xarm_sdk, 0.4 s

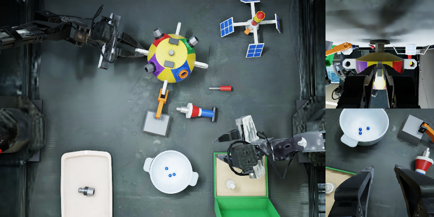R -48 -136 105, -11 75 -65, 97 24 11, 32. L 227 78 62, -22 -93 -29, 97 -23 0, 8. Camera -2 2 907, 8 1 -100, 0 -100 -1
right.set_servo_cartesian([-48.1, -135.6, 105.1, 170.6, -48.6, 110.9])
right.set_gripper_position(456)
left.set_servo_cartesian([226.7, 78.1, 61.6, -179.8, 72.9, 76.9])
left.set_gripper_position(115)

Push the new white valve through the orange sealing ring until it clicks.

right.set_servo_cartesian([-120.8, -199.0, 70.6, 177.2, -48.7, 134.1])
right.set_gripper_position(441)
left.set_servo_cartesian([226.7, 78.1, 61.6, -179.4, 72.9, 77.3])
left.set_gripper_position(0)
